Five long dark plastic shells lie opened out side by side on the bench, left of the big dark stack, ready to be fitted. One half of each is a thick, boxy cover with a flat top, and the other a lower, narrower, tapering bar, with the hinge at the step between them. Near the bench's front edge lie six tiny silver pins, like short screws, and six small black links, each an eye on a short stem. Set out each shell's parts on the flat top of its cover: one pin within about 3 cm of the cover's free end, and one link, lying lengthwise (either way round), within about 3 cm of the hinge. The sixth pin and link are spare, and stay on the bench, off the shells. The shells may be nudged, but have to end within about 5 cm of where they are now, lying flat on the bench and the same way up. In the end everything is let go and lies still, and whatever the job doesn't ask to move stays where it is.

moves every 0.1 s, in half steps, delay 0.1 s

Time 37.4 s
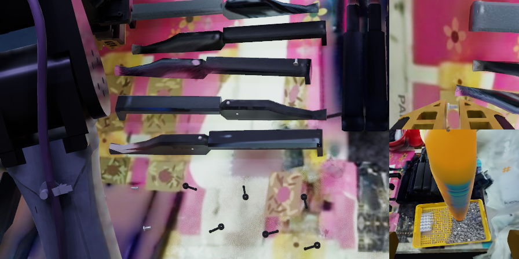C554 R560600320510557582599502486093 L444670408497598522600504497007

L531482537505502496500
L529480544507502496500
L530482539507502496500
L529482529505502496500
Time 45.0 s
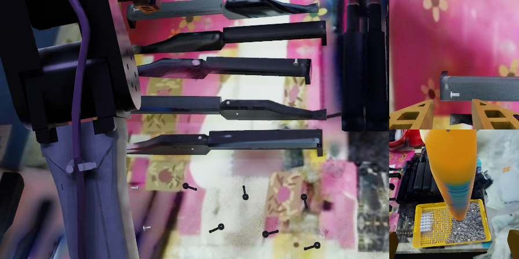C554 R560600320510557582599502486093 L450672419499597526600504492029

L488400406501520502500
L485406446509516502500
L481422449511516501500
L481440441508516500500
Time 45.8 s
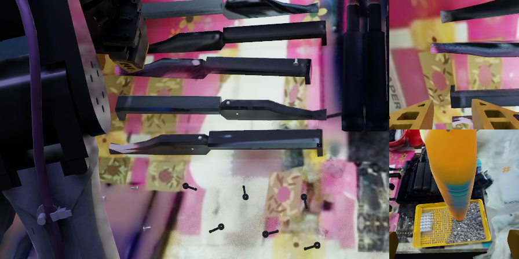C554 R560600320510557582599502486093 L448666391500599514598503479029

L482454428509518502500
L486452452511514501500
L486458458513516501500
L485468454513518501500
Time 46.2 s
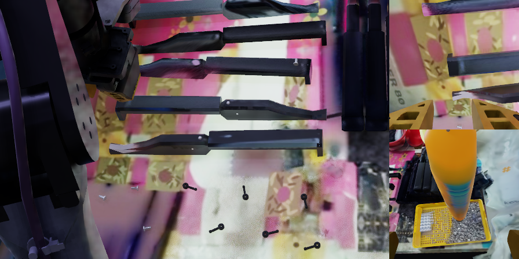C554 R560600320510557582599502486093 L446665380500599513596503473029

L482478430509518502500
L484470452509514502500
L485476463511516501500
L486486465511518503500
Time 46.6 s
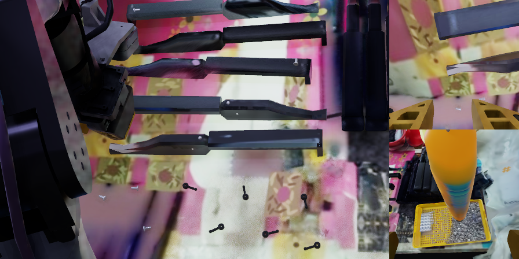C554 R560600320510557582599502486093 L444667369501599510594503467029

L485498448509518502500
L486488465509514502500
L487488483511516503500
L489490497513516502500
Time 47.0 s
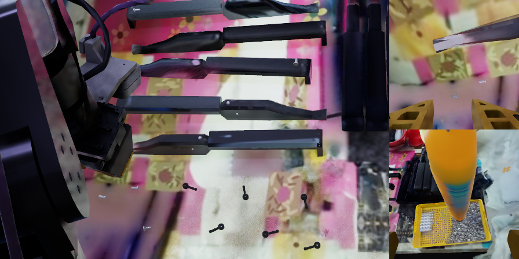C554 R560600320510557582599502486093 L443672360501600507592502462029

L490494493509516504500
L488492493509514504500
L487486499509512504500
L488484501509510504500
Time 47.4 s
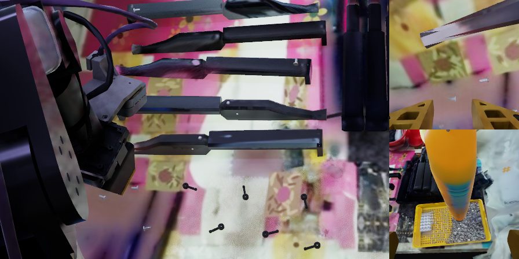C554 R560600320510557582599502486093 L442676357501600506590501457029

L489482505507512504500
L488486503507512504500
L488488503505512505500
L487492499503512503500
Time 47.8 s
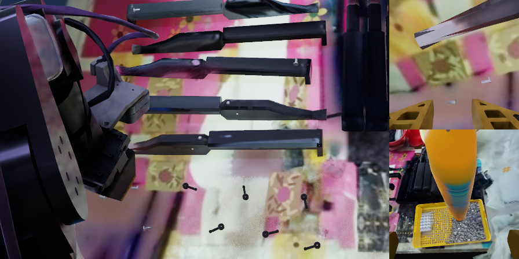C554 R560600320510557582599502486093 L442678356501600507588502453029

L488488501503510503500
L488486503503506503500
L490486501
L490486501
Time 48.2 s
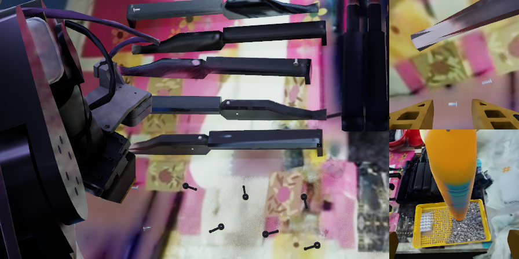C554 R560600320510557582599502486093 L442678356501600508587503450029

L492486500
L491486498
L492486500
L494486500
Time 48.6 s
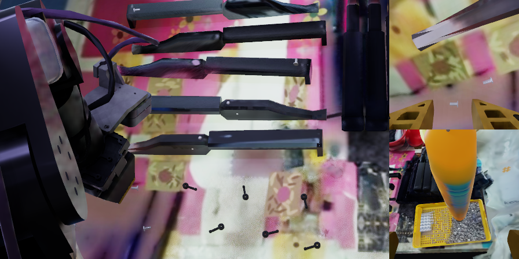C554 R560600320510557582599502486093 L441678356501600508586503450029

L496486501
L498486501
L499486502
L499488502
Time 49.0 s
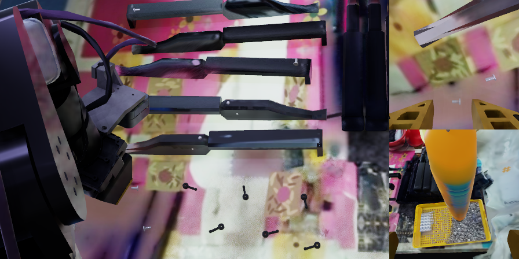C554 R560600320510557582599502486093 L441678356501600508586504449029

L499490502
L499494504
L499494504
L499496504
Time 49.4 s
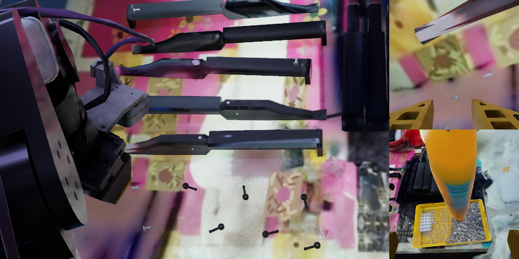C554 R560600320510557582599502486093 L441677356501600508586504449029

L499498504
hold
hold
hold
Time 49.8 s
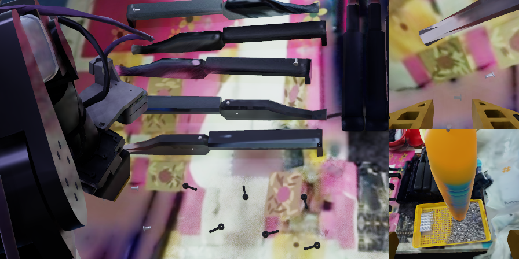C554 R560600320510557582599502486093 L441676356500600509586504449029

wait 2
L498518492494500500500
L496532487489500497500
L498538484487500498500
L499544482484500496500
L502538485487502498500
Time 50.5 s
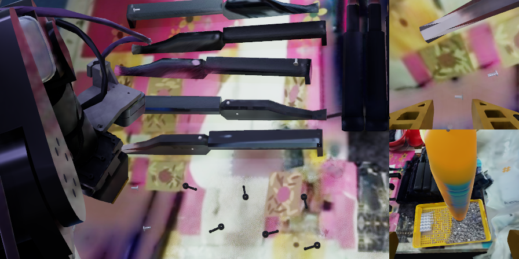C554 R560600320510557582599502486093 L440678355501600506587502450029

L503530489489502499500
L502524491491502498500
L502522491493502498500
L504522491493502498500
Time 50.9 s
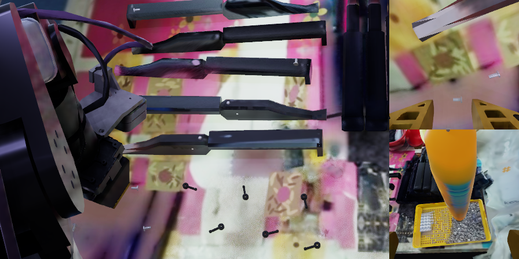C554 R560600320510557582599502486093 L440679355501600505587502450029

L504522493493502498500
L502520493493502498500
L503514495
L501506498498500501495
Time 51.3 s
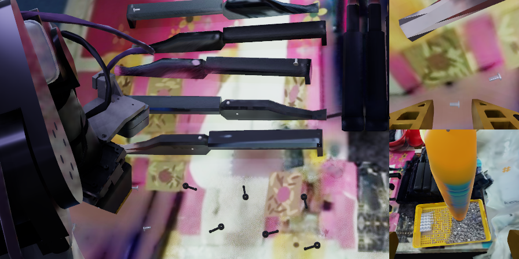C554 R560600320510557582599502486093 L440681354502600502586500449029

L501506498500500500495
L501506498500500500494
L501506498500500500494
L501504498500500500494
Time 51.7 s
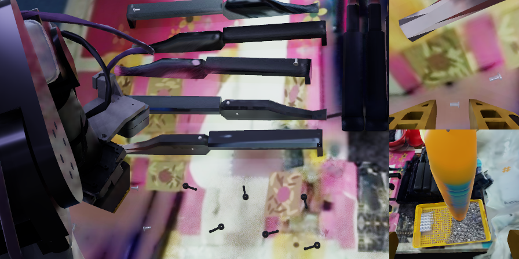C554 R560600320510557582599502486093 L440681354502600502586500449021

L501506498500500500494
L501506498500500500494
L501504498498500501494
L501506498498500501494
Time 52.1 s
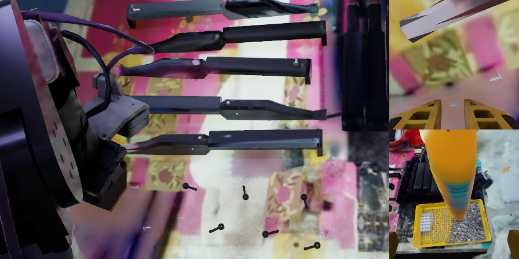C554 R560600320510557582599502486093 L440681354502600502586500449013

L501506498498500501495
L501504498498500501495
L501504498498500501495
L501504498498500501495
